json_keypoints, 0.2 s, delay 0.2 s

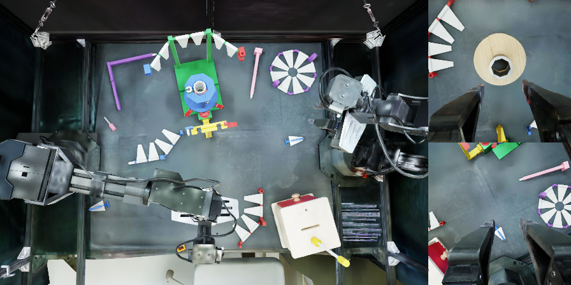R 93 -241 301, 22 47 -85, 92 -40 1, 30. L -138 14 186, -25 0 -97, 0 100 0, 47. Camera -20 6 857, 9 -2 -100, -1 -100 2
{"right": {"points": [67.3, -298.2, 403.8, 70.4, -231.5, 301.0, 115.9, -251.4, 301.5]}, "left": {"points": [-108.5, 13.7, 301.7, -138.5, 47.6, 185.6, -138.3, -19.7, 185.4]}}

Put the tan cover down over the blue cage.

{"right": {"points": [67.2, -298.0, 404.0, 70.2, -231.4, 301.2, 115.7, -251.3, 301.6]}, "left": {"points": [-111.2, 12.8, 302.5, -142.0, 47.4, 186.7, -142.4, -20.4, 186.4]}}
